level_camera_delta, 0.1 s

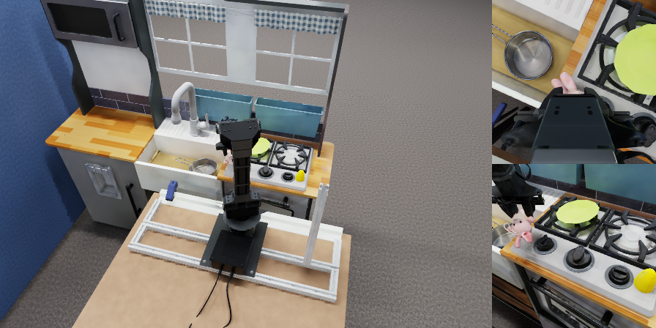R -55 833 911, -6 95 30, 99 1 16, 27. Camera 895, 0 70 71, 100 0 0

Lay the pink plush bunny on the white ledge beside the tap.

R501497502501500499485
